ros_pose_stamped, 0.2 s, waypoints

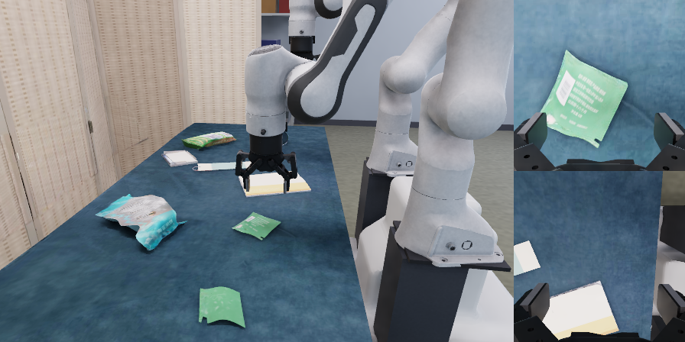R 330 -246 297, -2 1 -100, -100 -1 2, 85. L 388 234 108, -1 -11 -99, -100 -1 1, 85. Camera 296 1005 469, 14 -92 -38, -99 -15 0
right_pose: {position: {x: 0.3298, y: -0.2456, z: 0.2965}, orientation: {x: 0.712, y: -0.702, z: -0.010, w: 0.005}}
right_gripper: {position: 0.0850}
left_pose: {position: {x: 0.3879, y: 0.2345, z: 0.1080}, orientation: {x: 0.710, y: -0.702, z: 0.036, w: 0.041}}
left_gripper: {position: 0.0849}

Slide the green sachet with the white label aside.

left_pose: {position: {x: 0.4018, y: 0.2312, z: 0.0764}, orientation: {x: 0.710, y: -0.701, z: 0.040, w: 0.050}}
